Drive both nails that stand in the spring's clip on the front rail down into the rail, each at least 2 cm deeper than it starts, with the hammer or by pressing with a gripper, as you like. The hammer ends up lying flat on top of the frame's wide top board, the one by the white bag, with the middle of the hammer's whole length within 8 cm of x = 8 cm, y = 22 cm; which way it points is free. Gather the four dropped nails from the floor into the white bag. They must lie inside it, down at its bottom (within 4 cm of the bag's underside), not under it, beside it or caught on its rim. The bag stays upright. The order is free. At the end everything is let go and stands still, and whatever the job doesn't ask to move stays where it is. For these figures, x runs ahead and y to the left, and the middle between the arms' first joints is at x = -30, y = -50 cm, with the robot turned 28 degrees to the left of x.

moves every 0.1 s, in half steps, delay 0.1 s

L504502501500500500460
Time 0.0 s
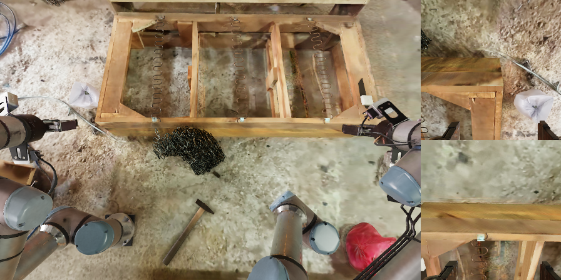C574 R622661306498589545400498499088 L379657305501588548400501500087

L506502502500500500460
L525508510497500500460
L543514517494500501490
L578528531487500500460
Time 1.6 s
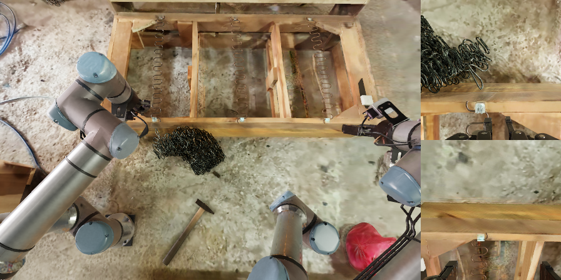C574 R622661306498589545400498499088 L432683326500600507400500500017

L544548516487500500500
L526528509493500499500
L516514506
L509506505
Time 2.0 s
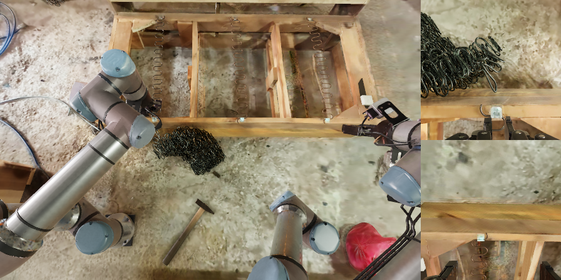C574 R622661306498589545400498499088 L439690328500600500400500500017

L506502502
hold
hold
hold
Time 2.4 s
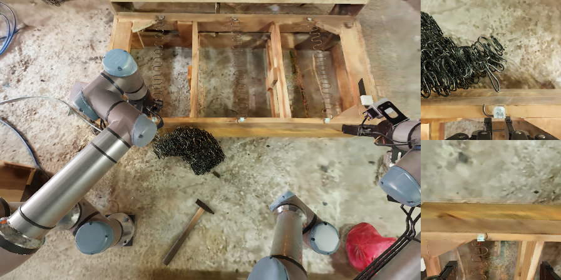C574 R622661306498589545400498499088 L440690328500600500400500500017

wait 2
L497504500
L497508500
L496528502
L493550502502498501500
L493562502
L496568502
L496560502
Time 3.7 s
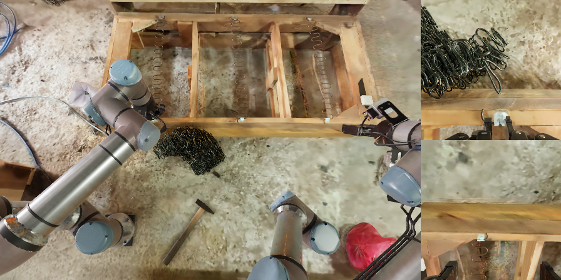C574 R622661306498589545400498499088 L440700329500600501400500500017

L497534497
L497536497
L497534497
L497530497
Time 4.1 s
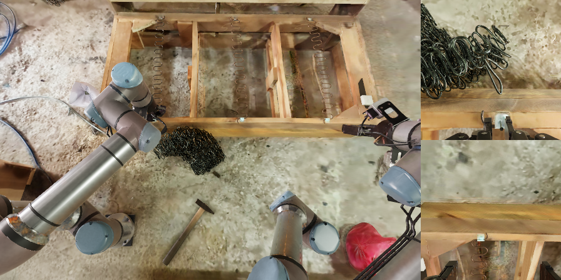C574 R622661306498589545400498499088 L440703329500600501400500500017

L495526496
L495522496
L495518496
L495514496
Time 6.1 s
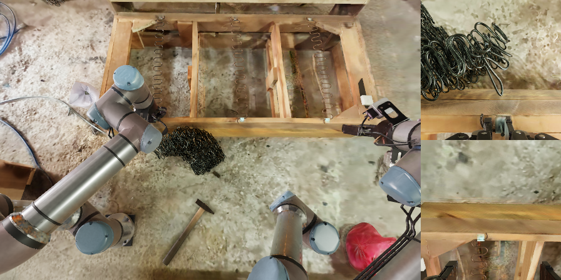C574 R622661306498589545400498499088 L440706329500600501400500499017

L504448498
L510442500
L513464500
L514486499
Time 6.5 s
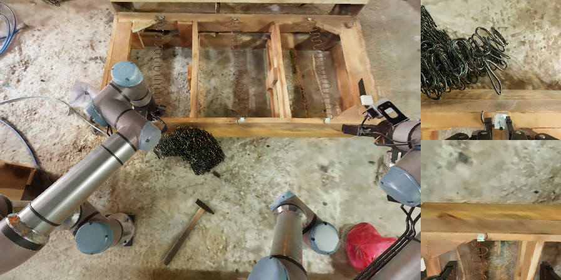C574 R622661306498589545400498499088 L440701329500600500400500499017

L510506498
L507518498
L503524500
L501530498
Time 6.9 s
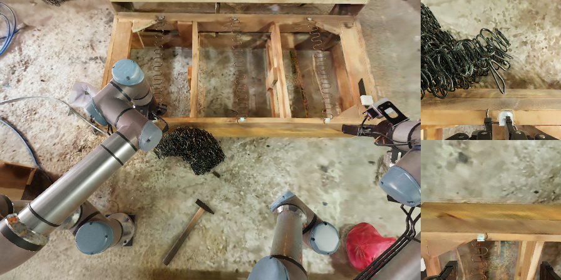C574 R622661306498589545400498499088 L441700329500600501400500499017

L498530499
L497534497
L497534497
L497534497
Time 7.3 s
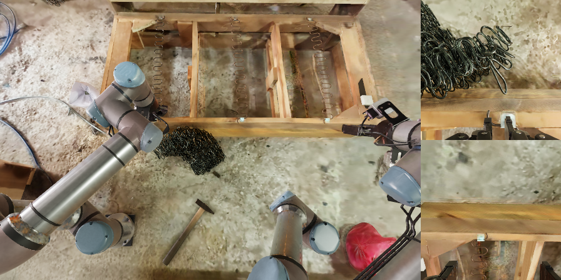C574 R622661306498589545400498499088 L442703329500600501400500499017

L497530497
L497526497
L497522497
L497518497
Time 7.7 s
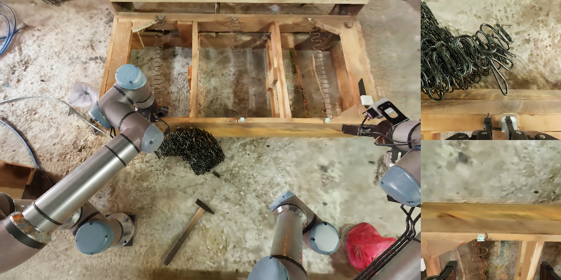C574 R622661306498589545400498499088 L442705329500600501400500499017

L497514497
L497512497
L497510497
L497510497
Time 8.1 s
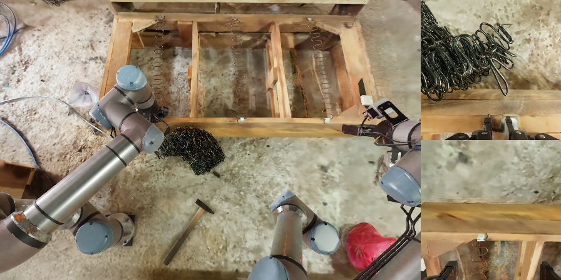C574 R622661306498589545400498499088 L442706329500600501400500499017

L498508496
L498508496
L497508497
L497508497
L497508497
L497508497
L497508497
L497508497
L497508497
L497504497
L497500497
L498476496
L498452496
L509432479497500500500
L519418461496500499500
L542426421493500499500
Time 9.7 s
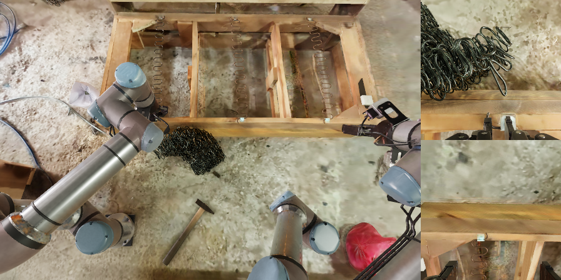C574 R622661306498589545400498499088 L442702328500600500400500499017

L562436385492500501500
L581444346489500501500
L594450321487500500500
L602454302484500500500
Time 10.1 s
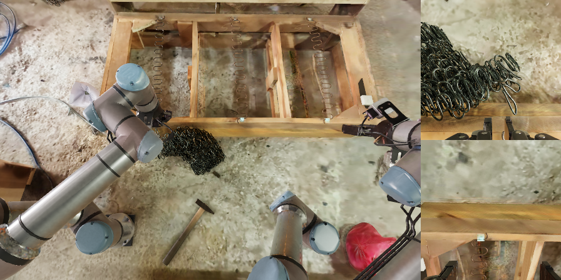C574 R622661306498589545400498499088 L449693316500600497400500499017

L607456293484500500500
L606456294484500500500
L603458297486500501500
L587464323489500501500
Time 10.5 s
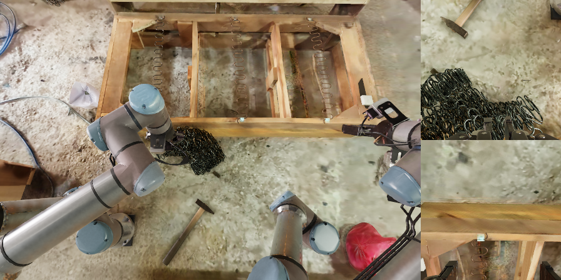C574 R622661306498589545400498499088 L462688292500600491400500499017

L574470348492500501500
L552478390494500501500
L534486424
L519492456
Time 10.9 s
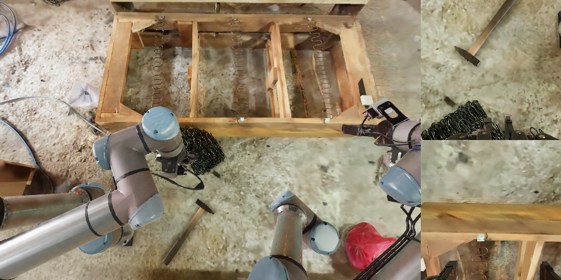C574 R622661306498589545400498499088 L472684274500599487400500499017

L508498475
L503500487
L499502494
L498502496
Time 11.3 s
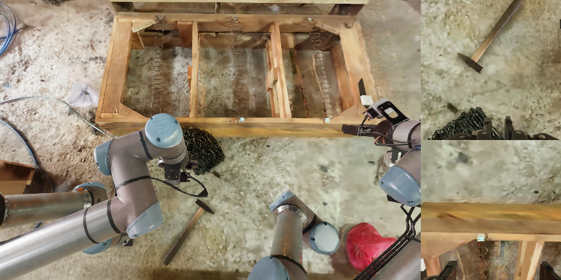C574 R622661306498589545400498499088 L474683270500599487400500499017

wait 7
L500500497
L501502496
L502516476500502500500
L505528457500504500500
L507552420503510500500
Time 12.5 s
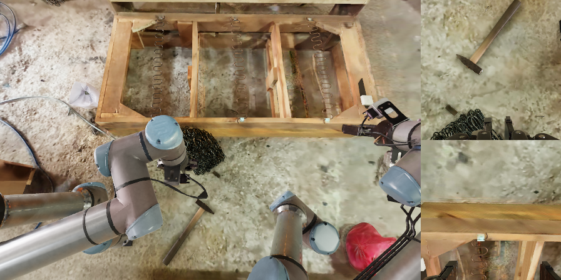C574 R622661306498589545400498499088 L474684268500599486400500500017

L508572390503514500500
L510592360506520499500
L512606338507524498500
L512616326508528496500
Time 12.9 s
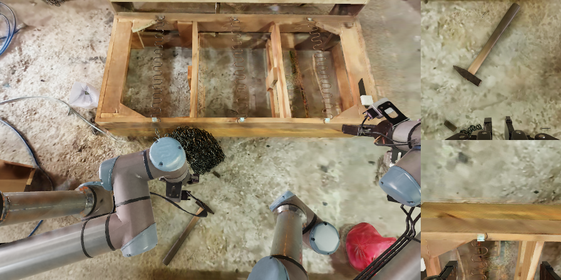C574 R622661306498589545400498499088 L475692256499599488400500505017

L513622318508532496500
L511624314510534498500
L511626312510536498500
L511626312510536498500
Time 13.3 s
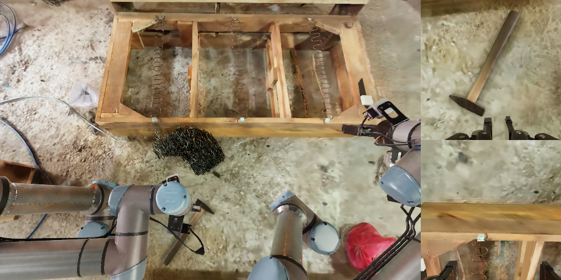C574 R622661306498589545400498499088 L476706235499600491402500518017

L511626312511536496500
L511624312511536496500
L512624310508534496500
L510620316508530496500
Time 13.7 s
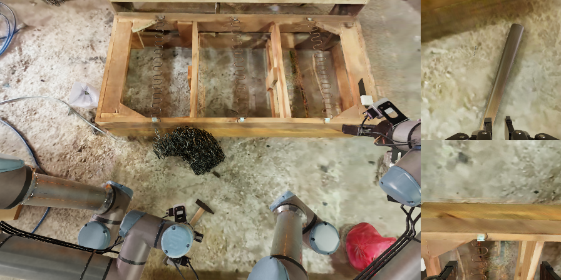C574 R622661306498589545400498499088 L478721212499600496405500532017

L509616323507528498500
L507600350507522498500
L507584373504516498500
L504560410503510500500
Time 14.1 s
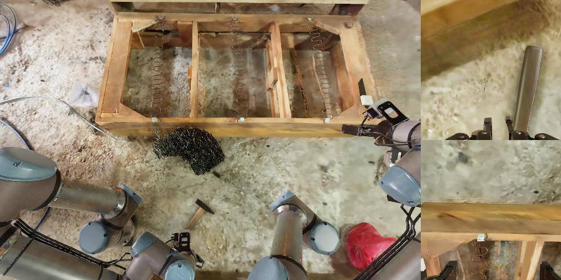C574 R622661306498589545400498499088 L479735191499600499410500543017

L503542440501506498500
L501524464
L501514480
L500508490
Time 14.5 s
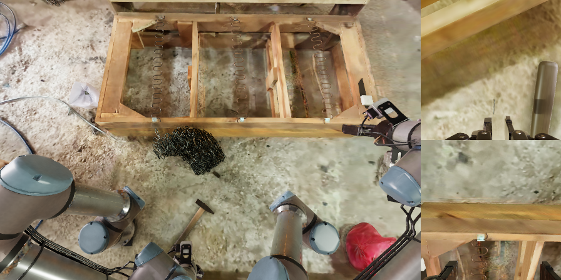C574 R622661306498589545400498499088 L480741182500600500411500546017

L501504496
hold
hold
hold
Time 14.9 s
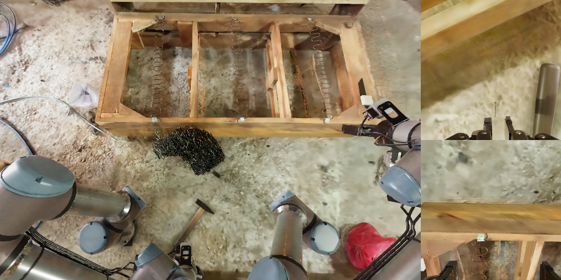C574 R622661306498589545400498499088 L480741181500600500411500547017

L501504498
L500508500
L502528501502502501500
L502546501
L502574501500506500500
L500596503500506500500
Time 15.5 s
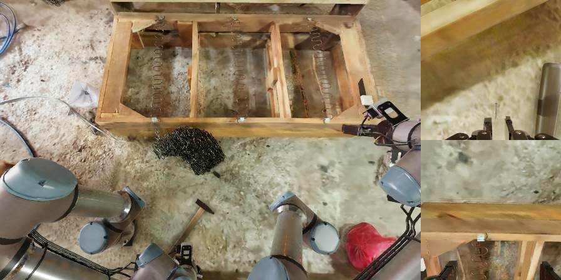C574 R622661306498589545400498499088 L480744181500600500412500547017

L500596503
L500590503
L500568503
L499548502
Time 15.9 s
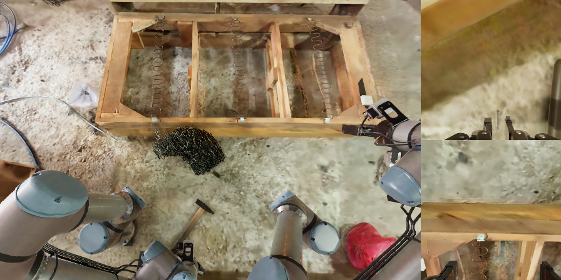C574 R622661306498589545400498499088 L480755181500600500413500549017

L499530502
L499518502
L499510502
L500506500
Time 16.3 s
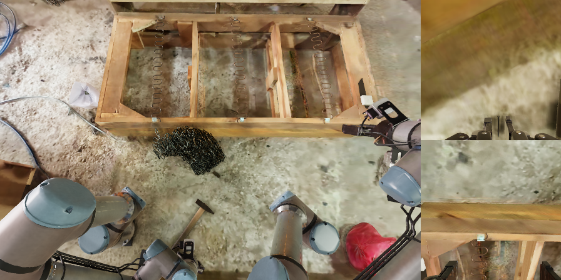C574 R622661306498589545400498499088 L480760181500600500413500549017

L500502500500500500483
L500502500500500500483
L500500500500500500483
hold
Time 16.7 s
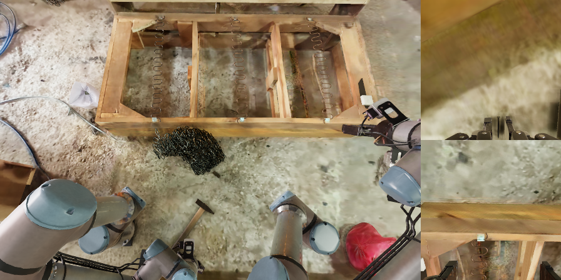C574 R622661306498589545400498499088 L480760181500600500413500549010

L500500500500500500495
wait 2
L500496500
L500492500
L499472502
L500452503
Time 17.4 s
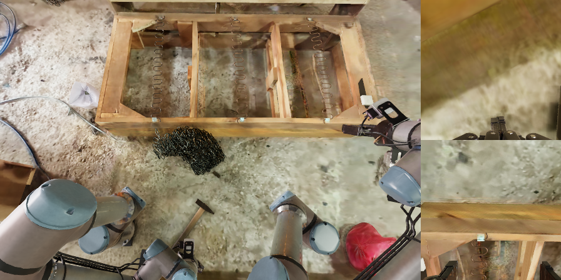C574 R622661306498589545400498499088 L480760181500600500413500549002

L486440523500498500498
L473432545
L449430583500492500498
L430430616503490500498
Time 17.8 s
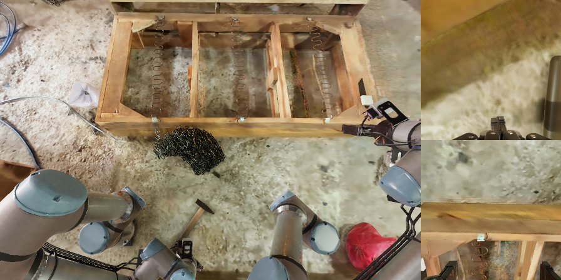C574 R622661306498589545400498499088 L478754184500600500413500549002

L410428646503488500498
L397426664503486500498
L387424677503484500498
L382424683504482501498
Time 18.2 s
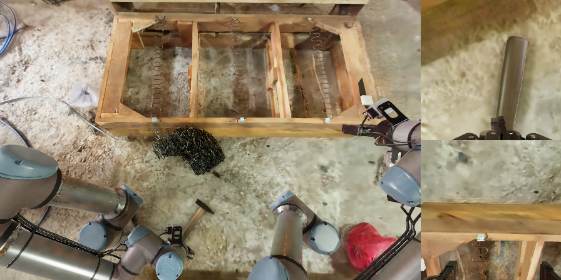C574 R622661306498589545400498499088 L469745200500600501410499544002

L380424686506480499498
L378424687506480499498
L377422686506478499498
L377422686506478499498
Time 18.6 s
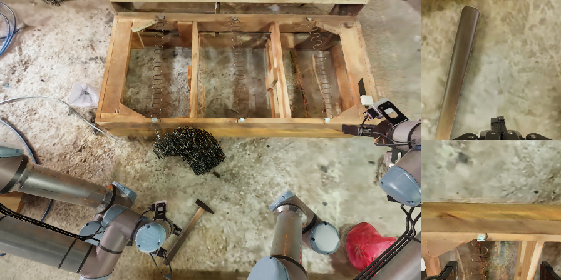C574 R622661306498589545400498499088 L455736222500600503407499537002

L378418685506476499498
L378418685506476499498
L378418685506474499498
L378418685506474499498
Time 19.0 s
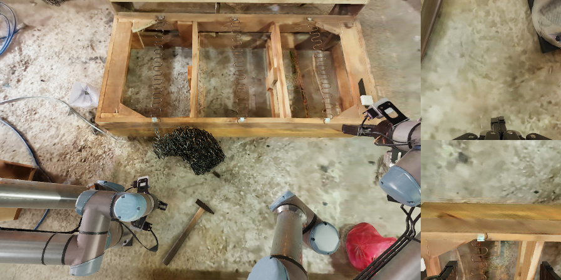C574 R622661306498589545400498499088 L441726245499600505404498528002

L377418686506474499498
L377418686506474499498
L375420688506474499498
L374422689506474499498
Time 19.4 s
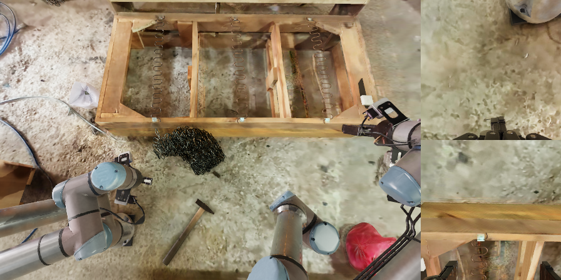C574 R622661306498589545400498499088 L427717267499600507402498517002

L370426688506474499498
L367428689506474499498
L364434686506474499498
L361438686506474499498
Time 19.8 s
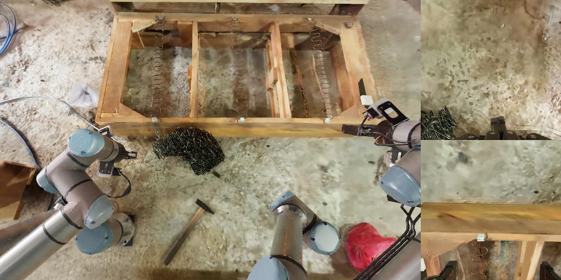C574 R622661306498589545400498499088 L412708290498600509400498506002

L357444685506472499498
L352448684506472499498
L349454682506472499498
L346458679506472499498
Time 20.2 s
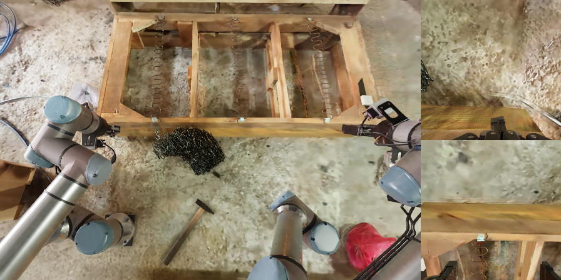C574 R622661306498589545400498499088 L396701312497599511400498495002

L340466677506474499498
L337472674508474499498
L333480670508474499498
L330486668507474501498
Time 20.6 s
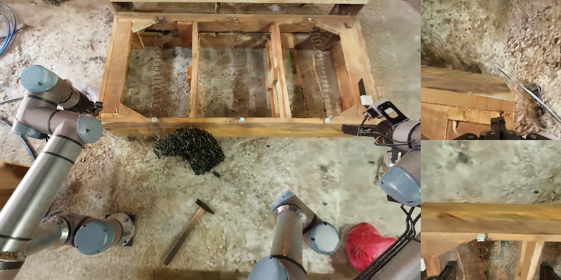C574 R622661306498589545400498499088 L377696333496599513401498484002

L326494663506474499498
L323504660506476499498
L331536648506476499498
L340566637506476499498
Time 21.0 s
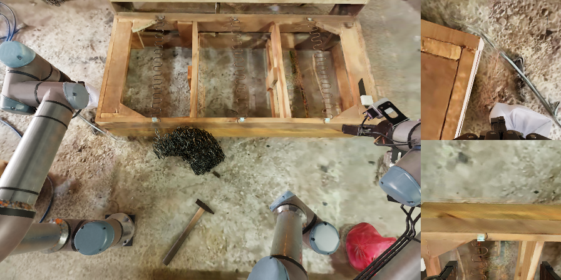C574 R622661306498589545400498499088 L357695353494599515404499473002

L370608610506480499498
L397640586506482499498
L432642558503486500498
L458634535503488500498
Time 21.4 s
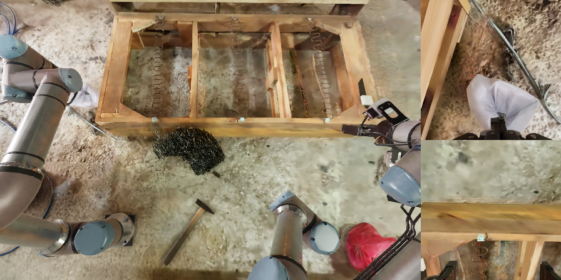C574 R622661306498589545400498499088 L341706368493598517406499465002

L478604518501492498498
L488574508
L493544502
L497526500
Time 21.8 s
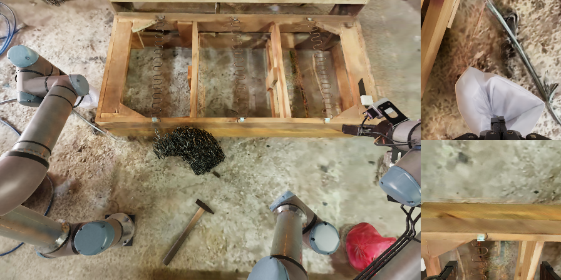C574 R622661306498589545400498499088 L337720371493598517408500461002

L497514500
L500506500
L500504500
hold
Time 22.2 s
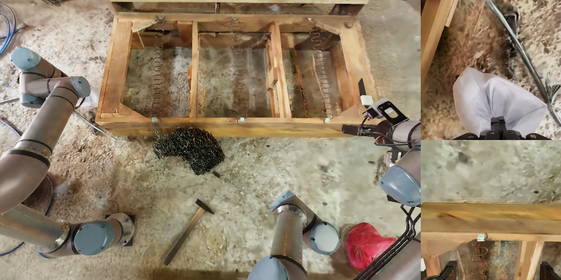C574 R622661306498589545400498499088 L336722371493598518408500461002

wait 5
L499502502
L499506502
L496526507
L495546512
L492584522
L490616528499498502498
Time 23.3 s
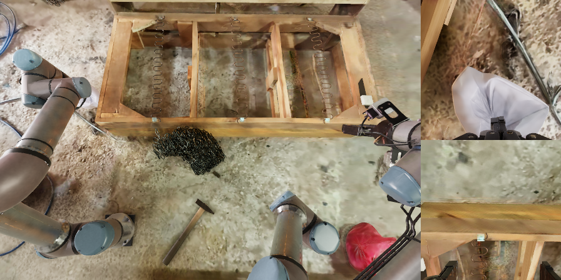C574 R622661306498589545400498499088 L336725372493598517408500461002

L489634529
L489644529
L490628525
L491610521
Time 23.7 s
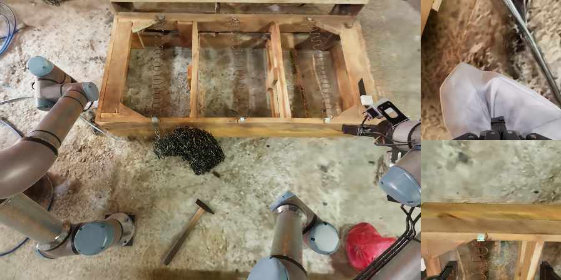C574 R622661306498589545400498499088 L335740375492598517408500460002

L493580515
L495554509
L496534505500500500515
L497520503500500500515
